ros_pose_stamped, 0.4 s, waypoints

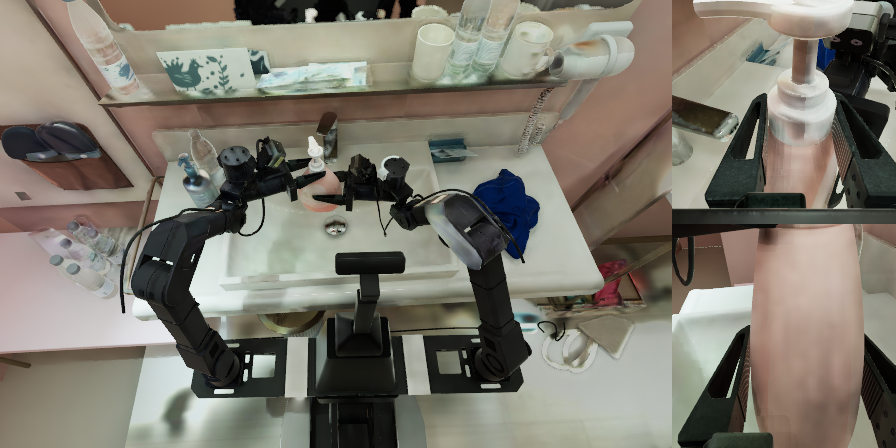R 366 81 183, 9 100 0, 100 -9 -1, 56. L 366 87 252, 38 -92 -7, -93 -38 0, 34. Camera -152 41 879, 51 1 -86, -1 -100 -1
right_pose: {position: {x: 0.3657, y: 0.0814, z: 0.1831}, orientation: {x: -0.525, y: -0.476, z: -0.520, w: 0.477}}
right_gripper: {position: 0.0561}
left_pose: {position: {x: 0.3659, y: 0.0873, z: 0.2521}, orientation: {x: 0.606, y: -0.407, z: 0.567, w: 0.381}}
left_gripper: {position: 0.0343}

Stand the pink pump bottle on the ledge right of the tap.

right_pose: {position: {x: 0.3658, y: 0.0816, z: 0.1806}, orientation: {x: -0.527, y: -0.475, z: -0.518, w: 0.477}}
right_gripper: {position: 0.0151}
left_pose: {position: {x: 0.3661, y: 0.0874, z: 0.2534}, orientation: {x: 0.606, y: -0.407, z: 0.567, w: 0.381}}
left_gripper: {position: 0.0655}
